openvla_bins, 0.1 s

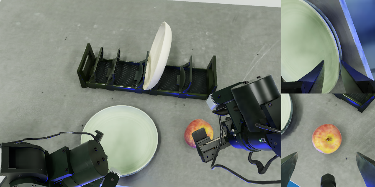R 167 87 552, -20 15 97, 91 -34 24, 88. L -100 170 587, 26 17 95, -44 90 -4, 23. Camera 623, 0 -58 -81

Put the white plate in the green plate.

128 128 128 128 128 128 255 127 126 121 127 129 127 84
